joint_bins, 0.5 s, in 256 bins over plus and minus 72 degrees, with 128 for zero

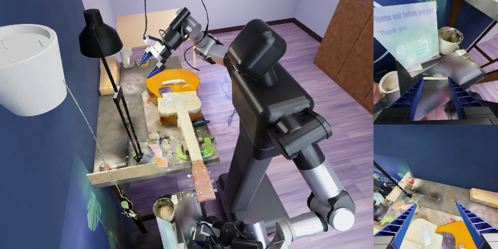R joints -30 -75 -27 -123 -80 88 -69, 441 -319 309, 79 21 -57, 28 -96 2, 103. L joints 20 39 8 -110 77 43 130, 332 297 -99, 66 -43 -62, -44 -89 15, 65. Camera 438 573 874, -15 -67 -73, -98 22 0

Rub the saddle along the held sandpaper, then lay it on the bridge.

128 128 128 128 128 128 128 255 111 158 145 106 120 157 78 146
